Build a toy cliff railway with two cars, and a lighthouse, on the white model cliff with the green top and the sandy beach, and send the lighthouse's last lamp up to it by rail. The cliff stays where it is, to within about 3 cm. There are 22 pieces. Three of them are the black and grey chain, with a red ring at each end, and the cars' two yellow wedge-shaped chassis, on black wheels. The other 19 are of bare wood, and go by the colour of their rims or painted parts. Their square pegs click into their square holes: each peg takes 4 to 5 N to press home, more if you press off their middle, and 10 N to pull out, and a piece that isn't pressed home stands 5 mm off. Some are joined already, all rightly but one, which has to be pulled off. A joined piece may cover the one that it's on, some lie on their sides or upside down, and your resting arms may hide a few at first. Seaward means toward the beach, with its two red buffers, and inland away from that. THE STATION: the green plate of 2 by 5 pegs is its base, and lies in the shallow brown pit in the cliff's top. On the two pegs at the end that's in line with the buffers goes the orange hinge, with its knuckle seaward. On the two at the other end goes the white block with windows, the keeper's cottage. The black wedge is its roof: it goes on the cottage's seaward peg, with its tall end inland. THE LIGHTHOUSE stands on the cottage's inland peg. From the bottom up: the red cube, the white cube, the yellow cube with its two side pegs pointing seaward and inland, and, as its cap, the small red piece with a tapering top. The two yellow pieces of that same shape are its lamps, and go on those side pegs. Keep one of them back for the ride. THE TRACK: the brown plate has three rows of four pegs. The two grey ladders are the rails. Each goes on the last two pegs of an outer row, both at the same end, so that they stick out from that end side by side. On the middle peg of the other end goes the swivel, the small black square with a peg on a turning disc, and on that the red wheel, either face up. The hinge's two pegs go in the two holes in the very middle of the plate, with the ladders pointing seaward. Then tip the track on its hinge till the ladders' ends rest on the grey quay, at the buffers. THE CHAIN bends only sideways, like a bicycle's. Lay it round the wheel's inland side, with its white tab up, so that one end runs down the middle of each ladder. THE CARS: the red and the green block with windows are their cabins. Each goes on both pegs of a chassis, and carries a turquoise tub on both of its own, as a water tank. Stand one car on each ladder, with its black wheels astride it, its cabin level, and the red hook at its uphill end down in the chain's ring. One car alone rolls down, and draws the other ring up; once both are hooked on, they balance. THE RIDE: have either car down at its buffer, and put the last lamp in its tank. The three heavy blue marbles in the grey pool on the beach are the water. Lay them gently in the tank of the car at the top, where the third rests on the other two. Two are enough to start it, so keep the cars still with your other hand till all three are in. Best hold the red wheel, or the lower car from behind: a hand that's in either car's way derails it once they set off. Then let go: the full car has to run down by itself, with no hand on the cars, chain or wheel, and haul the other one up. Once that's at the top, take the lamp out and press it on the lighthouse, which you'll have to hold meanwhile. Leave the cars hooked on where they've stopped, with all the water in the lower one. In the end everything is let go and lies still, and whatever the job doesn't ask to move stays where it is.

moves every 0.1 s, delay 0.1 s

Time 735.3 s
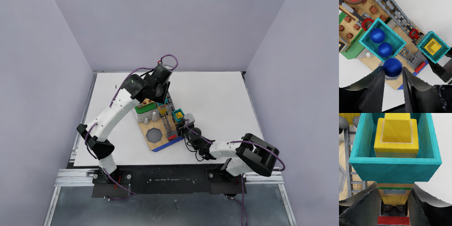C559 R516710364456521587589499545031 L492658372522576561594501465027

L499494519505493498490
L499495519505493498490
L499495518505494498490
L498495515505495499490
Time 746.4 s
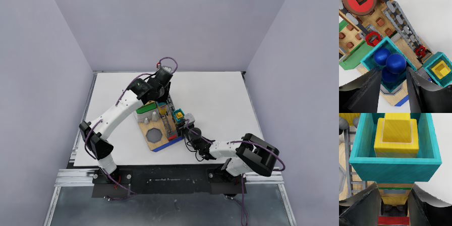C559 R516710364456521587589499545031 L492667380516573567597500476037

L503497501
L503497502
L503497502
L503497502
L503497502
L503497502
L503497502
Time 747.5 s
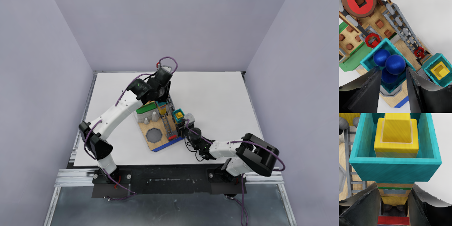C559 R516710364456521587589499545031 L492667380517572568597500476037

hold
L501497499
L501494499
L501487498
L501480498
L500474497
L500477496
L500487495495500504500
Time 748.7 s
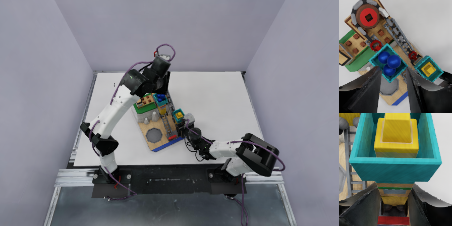C559 R516710364456521587589499545031 L492650380520567571597497475037

L498507494495500505500
L499510496495500505500
L501511497495500504500
L502510499496500503500
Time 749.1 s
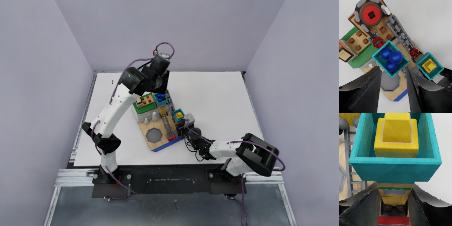C559 R516710364456521587589499545031 L491648379520569570597497475037

L502510499496500503500
L503510499497500503500
L503510499497500503500
L504510499497500502500
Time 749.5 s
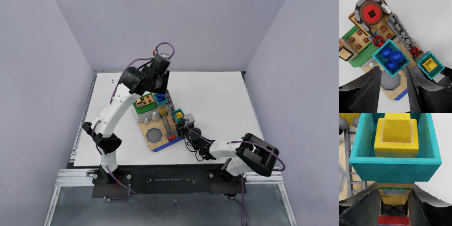C559 R516710364456521587589499545031 L491649379519569570597498475037

L503510500497500502500
L503510500497500503500
L503510499497500503500
L504509499497500502500
L503509499497500502500
L503509500497500502500
L503510500497500503500
L503510499497500503500
L504509499497500502500
L503510500497500503500
L503509500497500502500
L503510500497500502500
L503510499497500503500
L504510499497500503500
L504510499497500503500
L503510500497500502500
L503509500497500502500
L503510500497500503500
R500500500500500500515 L503510499497500503500
R500500500500500500515 L503510499497500503500
R500500500500500500514 L503510500497500502500
L503510500497500502500
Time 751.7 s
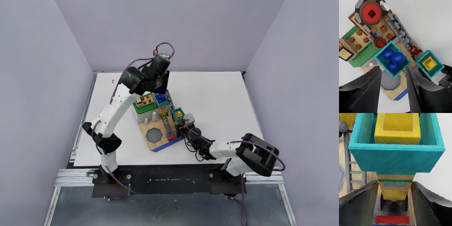C559 R516710364456522587589499545044 L491649379519569570597498475037

R499498500 L503510500497500503500
R499498500 L504510499497500503500
R499498500 L504510499497500502500
R501497497 L503510500497500502500
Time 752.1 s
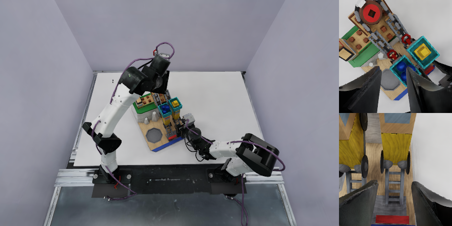C559 R516710363456522587589499545045 L491649379519569570597498475037

R503497493 L503509500497500503500
R508496484 L503510500497500503500
R512496478 L504509499497500502500
R512496478 L503509500497500502500
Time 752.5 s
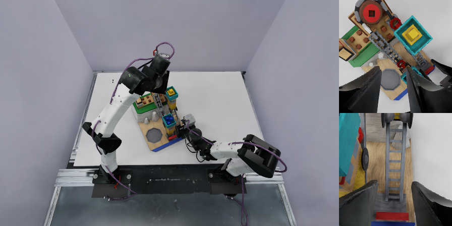C559 R517710361455522587589498546045 L491649379519569569597498475037

R512497482 L503510500497500502500
R512501485499503500500 L503510500497500502500
R511504486499503499500 L504510499497500503500
R511503488499503499500 L504510499497500502500
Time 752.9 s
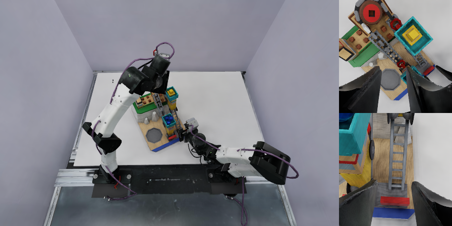C559 R519708356454520586588499548045 L491649379519569569597498475037

R510503490499503500500 L504509499497500502500
R509503492499503500500 L503510500497500502500
R508503492499503500500 L503510500497500502500
R508503492499503500500 L503509499497500502500
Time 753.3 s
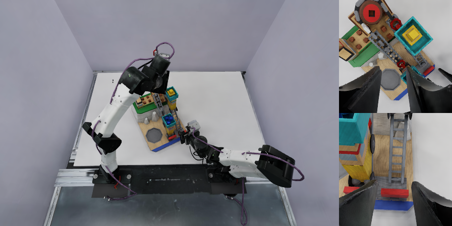C559 R521707353454520587588499547045 L491649379519569569597498475037

R508503492 L504510499497500502500
R507503494 L504510499497500502500
R506503497 L503510499497500502500
R505504498 L503510499497500502500
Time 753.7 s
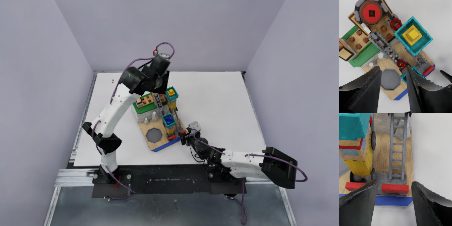C559 R522707351454520587588499547045 L491649379519569569597498475037

R505504499 L504510499497500503500
R504503499 L504510499497500503500
R504503499 L503510499497500502500
R504503499 L503509500497500502500
R504503499 L503510500497500502500
R504503499 L503510499497500502500
R504502499 L504510499497500502500
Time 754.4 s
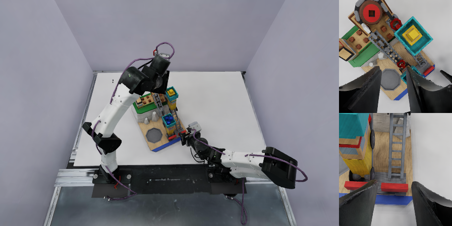C559 R522708351455521587589498546045 L491649379519569569597498475037

R503502499 L504510499497500502500
L504510499497500502500
L503510500497500502500
L503510500497500502500
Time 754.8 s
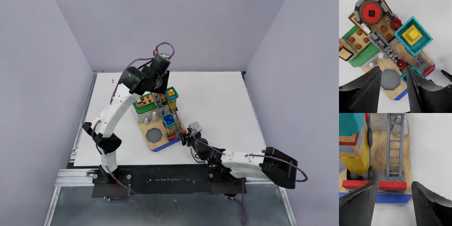C559 R523708351456521587589498545045 L491649379519569569597498475037

L503509500497500502500
L503509500497500502500
L503509500497500502500
L503509500497500502500
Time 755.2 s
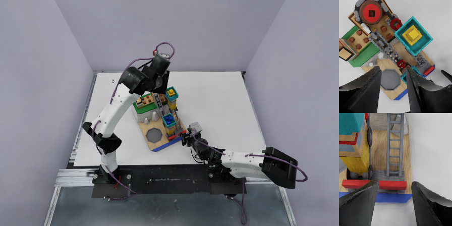C559 R523708351456521587589499545045 L491649379519569569597498475037

L503509500497500502500
L502507499498500502500
L501504499
L501499498
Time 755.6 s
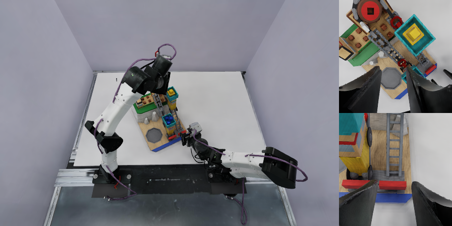C559 R523708351456521588589499545045 L491651379517572568597500475037

L500497498
L501497498
L500497498
R501497501500500500482 L498497498
R503495503499500500482 L496497498
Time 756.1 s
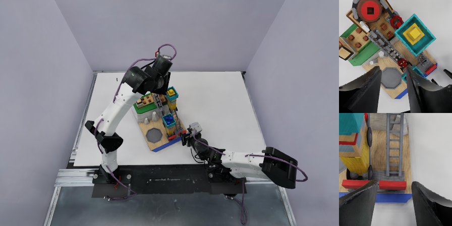C559 R523708351456521588589499545043 L491652379517572567597500475037

R509490508499500499486 L488496499
R514486513498500498500 L479495500503500499500
R520479519497499497500 L467492500504501498500
R521473522496497496500 L457484502508501496500
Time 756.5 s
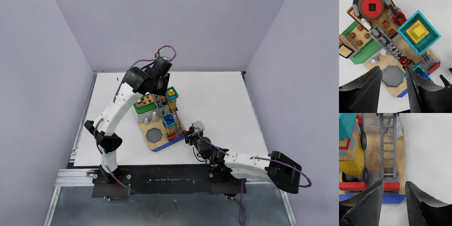C559 R527706353458521588590500543028 L489655379515574566597502476037

R512476517496495496500 L467477503509502494500
R509478514496494495500 L468476504510503494500
R508483511495492494500 L470481505510505496500
R511481514495493495500 L467490506508505497500
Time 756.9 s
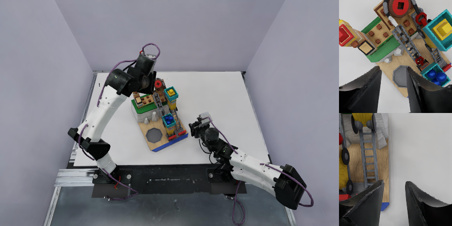C559 R534699359460523589592501540028 L476651380515570570598501478037

R516471518497495497500 L461491508508505497500
R515467518497494497500 L461487511510505496500
R513469516497493497500 L467488511510506496500
R514467517497493497500 L474492513510507497500
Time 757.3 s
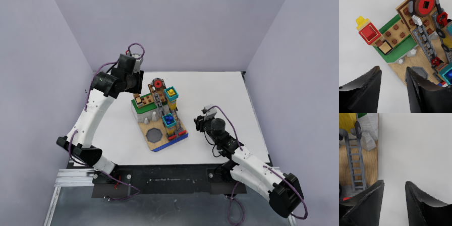C559 R541693365463528588592501539028 L461651382515568572598500479037

R514468518496492496500 L480496516510507497500
R511473515496492496500 L488498515509507498500
R505468514496492496500 L493498514508506498500
R499465512495492497500 L499496513508506498500
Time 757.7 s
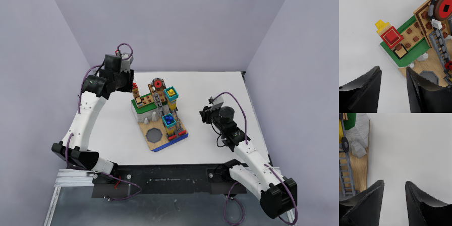C559 R548685371463532587592501539028 L453653386517565574598500478037

R490460510494494496500 L502493509507506497500
R485457509493495496500 L502492506507504498500
R480461504492496495500 L503491503506504498500
R477465501491497495500 L503492501505503498500
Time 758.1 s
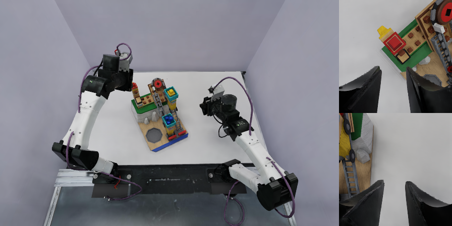C559 R545674375460537584590502543028 L452653388519563575597500475037

R478469500491499495500 L503493500505503498500
R481470500491501495500 L503493500504503498500
R483471501491502496500 L502493500504502498500
R485471501492503496500 L502492500504502498500
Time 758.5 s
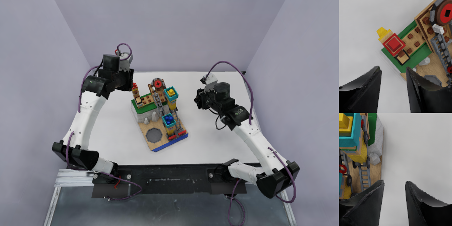C559 R536663376459544579589501546028 L452653389520563575597500475037

R485473500492503496500 L502492500505502499500
R486474500492502496500 L502492500505502499500
R486476500492502496500 L502492500504502499500
R486478501492502497500 L501492499504502498500
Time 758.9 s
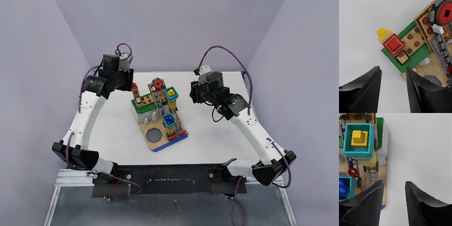C559 R530654377461550577589500545028 L452653389520563575597500475037

R481486503492502496500 L501492499504502499500
R476491506491502496500 L502492499504502499500
R470500511491502496500 L502492499504502499500
R469505513491502496500 L502492499504502498500
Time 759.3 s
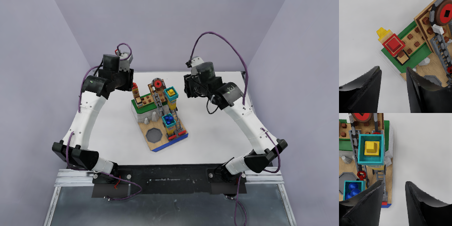C559 R522649379462556574589501545028 L452653389520563575597500475037

R478507510493502497500 L501492499504502498500
R482505508494502497500 L501492499504502499500
R485501507496502498500 L502492499504502499500
R484496508497502499500 L502492499504502499500
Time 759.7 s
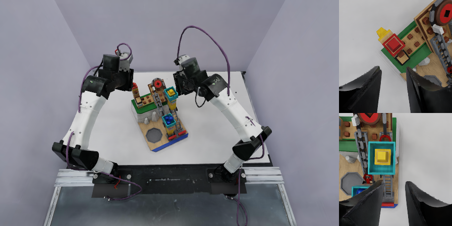C559 R513653382466564569590500544028 L452653389520563575597500475037

R485499507 L502492499504502499500
R489501505497501499500 L501492499504502499500
R492501504 L501492499504502498500
R493498504 L501492499504502498500
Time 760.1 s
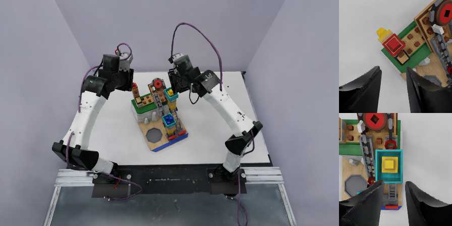C559 R509654384467566568590500544028 L452653389520563575597500474037

R492497505499501500500 L502493500504502498500
R493497504 L501494500504502499500
R493497505 L501495500503502499500
R494499503499501499500 L501495500503501499500
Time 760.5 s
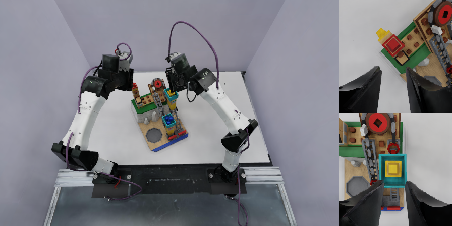C559 R506654386467566567590501544028 L453653389520562576597500474037

R496498502 L501495500503501499500
R497496502 L501495500503501499500
R500498501 L501495500503501499500
R501496501 L501495500503501499500
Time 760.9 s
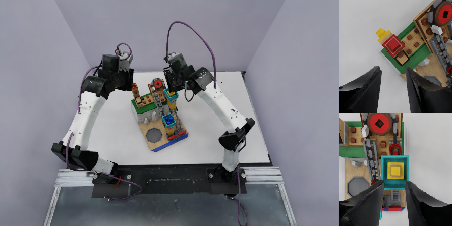C559 R505655386468567567590500543028 L453653389521562576597500474037

R500496502 L501495500503501499500
R500496502 L501496500503501499500
R500496502 L501497499
R500496502 L501498500
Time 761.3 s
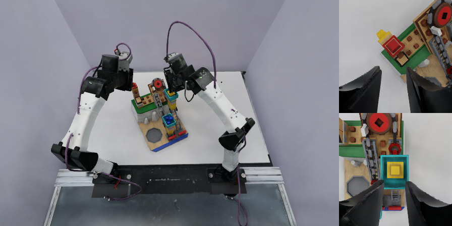C559 R505655386468568566590500543028 L453652388521560577596500474037

R500496502
R500496502
R500495502
R500496502
R500496502
R500496502
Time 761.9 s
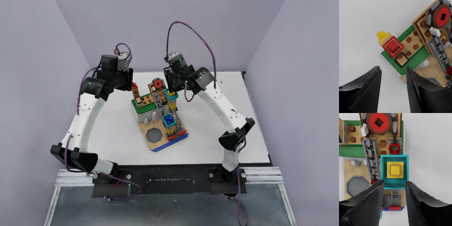C559 R505655386468568566590500543028 L453651388522559578596500473037

R500496502
R500495502
R500496502
R500498502
